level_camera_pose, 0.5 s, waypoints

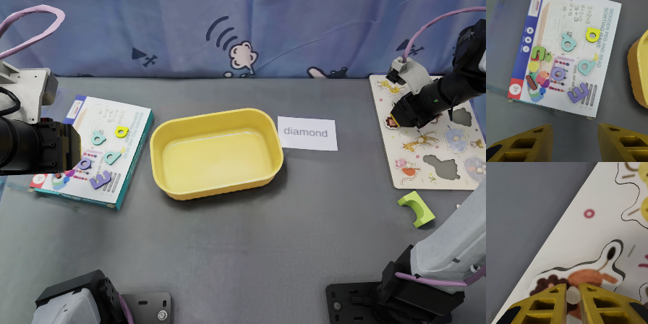R 353 602 410, -22 95 24, 80 4 60, 8. L -255 438 229, -2 91 42, 100 -1 6, 32. Camera 625, 3 90 44, 100 -3 0
R588650353478595524580504560008 L436609307498591542600499506032

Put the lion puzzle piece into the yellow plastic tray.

R576633350476594524573501568000 L436609307498591542600499506033
